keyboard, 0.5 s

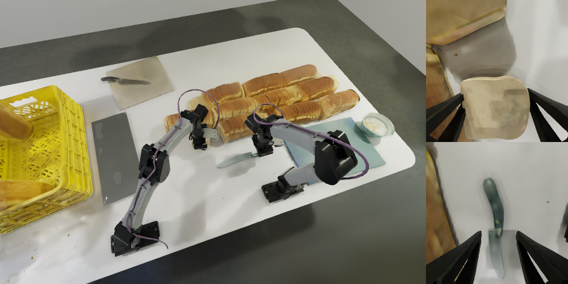R 245 801 345, 15 99 2, 24 -2 -97, 55. L -43 852 419, 26 96 1, 2 0 -100, 90. Camera 872, 0 90 44, 100 -1 0

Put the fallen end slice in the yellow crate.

R> d1 f1 s1 x1 L> a1 f1 s1 x6
